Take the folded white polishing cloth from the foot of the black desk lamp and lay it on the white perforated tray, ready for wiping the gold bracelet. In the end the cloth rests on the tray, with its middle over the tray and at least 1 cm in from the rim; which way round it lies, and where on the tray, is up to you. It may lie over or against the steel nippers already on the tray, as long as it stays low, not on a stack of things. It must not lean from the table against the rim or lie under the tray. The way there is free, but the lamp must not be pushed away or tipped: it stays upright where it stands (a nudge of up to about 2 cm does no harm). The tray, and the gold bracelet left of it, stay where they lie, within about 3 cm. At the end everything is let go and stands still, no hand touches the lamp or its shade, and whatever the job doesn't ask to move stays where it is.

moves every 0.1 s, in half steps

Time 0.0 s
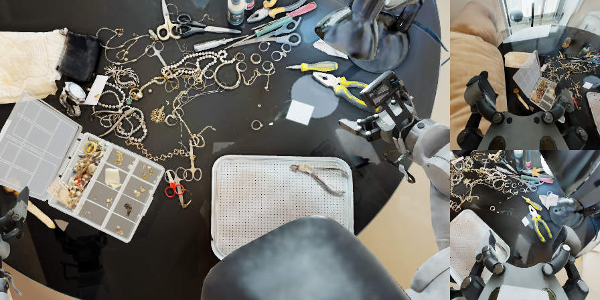C579 R566767329448561560575499566121e606753213 L397730280485528595599497516121e457756180

Re527488499
Re555474500
R499504497e566466503
R500504496e567462505
R500504496e565460506
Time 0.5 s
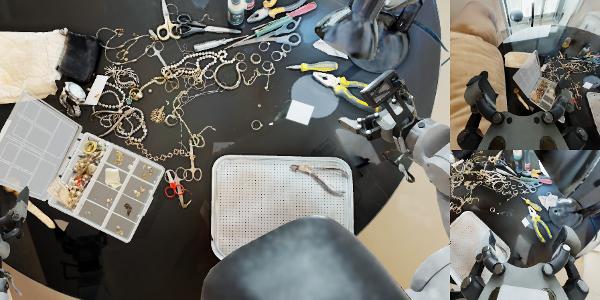C579 R566767329448560561575499566121e618746214 L397730280485528595599497516121e457756180

R500504496e563456510
Re568448514
Re571442518
Re571436522
Re569432526
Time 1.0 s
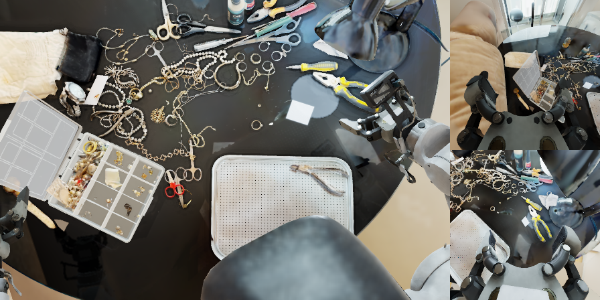C579 R566767329448561560575499566121e630737216 L397730280485528595599497516121e457756180

Re567430531
Re564426534
Re560424537
Re554422541
hold
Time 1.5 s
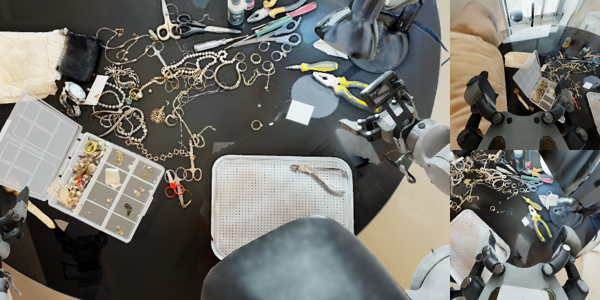C579 R566767329448561560575498566121e641725222 L397730280485528595599497516121e457756180

hold
R497498503
hold
hold
hold
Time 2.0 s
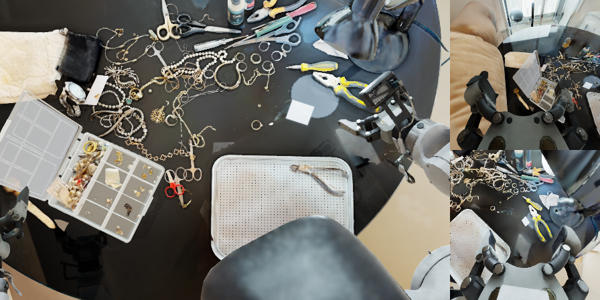C579 R566767329448561560575499566121e643721224 L397730280485528595599497516121e457756180

hold
hold
hold
hold
R509524508490510509494
R519550517479518517494
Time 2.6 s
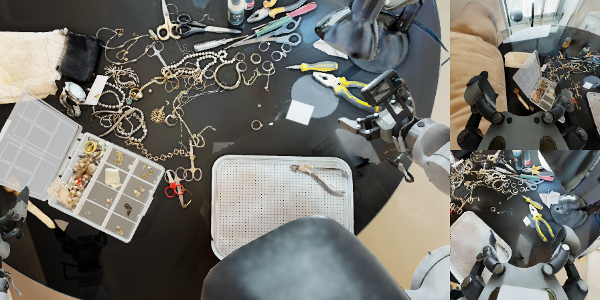C579 R566770330448562559578505563118e642722224 L397730280485528595599497516121e457756180

R527562523476522520488
R527562523476524520488
R516536513461544540488
R504512506448564560488
R498498504447570566488
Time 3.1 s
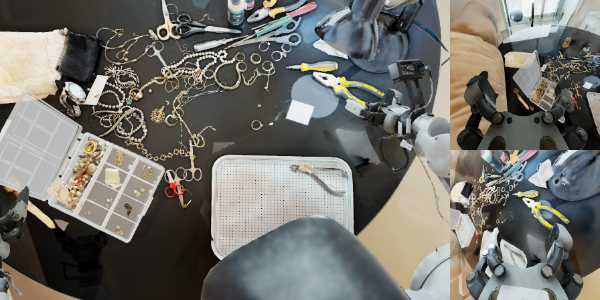C579 R571781332448564557584551519097e635733223 L397730280485528595599497516121e457756180

R498498504445570568488
R498496504445570568488
R498494506446572568488
R495494507448572569491
R495494507448572569495
